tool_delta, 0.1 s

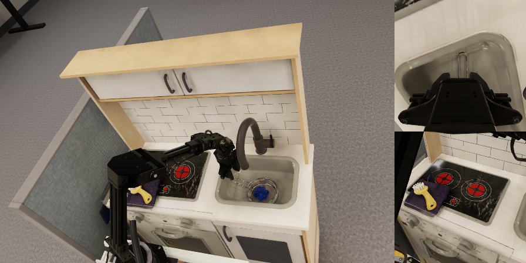R -152 829 600, 0 100 1, 60 0 80, 30. Camera 852, -23 70 68, 95 31 0

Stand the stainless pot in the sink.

R518496468498499497501
